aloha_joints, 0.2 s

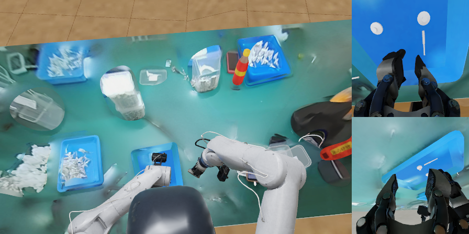R joints 28 -73 -66 -87 -153 18 -22, 427 -122 117, 0 31 -95, -85 50 17, 49. L joints 45 -78 -28 -81 53 47 -81, 397 40 51, 15 0 -99, -13 -99 -2, 14. Camera 75 -23 1335, 46 -2 -89, -6 -100 -1
[0.784, -1.363, -0.493, -1.422, 0.922, 0.815, -1.408, 0.12, 0.493, -1.274, -1.152, -1.513, -2.678, 0.319, -0.381, 0.41]

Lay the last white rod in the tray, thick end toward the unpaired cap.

[0.791, -1.240, -0.484, -1.551, 0.900, 0.733, -1.443, 0.12, 0.493, -1.274, -1.152, -1.513, -2.678, 0.319, -0.381, 0.41]
